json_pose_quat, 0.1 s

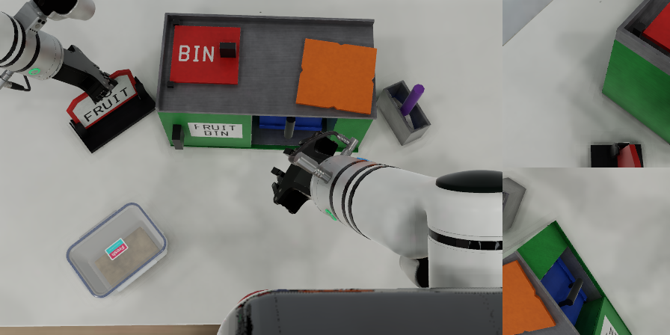R 296 -1 221, 44 26 -86, -80 55 -24, 21. L 472 248 100, 23 -31 -92, -80 -61 0, 5. Camera 101 44 791, 32 -1 -95, -2 -100 0
{"right": {"position": [0.296, -0.001, 0.221], "rotation": [0.268, -0.475, 0.838, 0.006], "gripper": 0.021}, "left": {"position": [0.472, 0.248, 0.100], "rotation": [0.091, 0.878, -0.435, 0.179], "gripper": 0.005}}

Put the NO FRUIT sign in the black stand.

{"right": {"gripper": 0.022}, "left": {"position": [0.472, 0.248, 0.094], "rotation": [0.092, 0.878, -0.434, 0.180], "gripper": 0.000}}
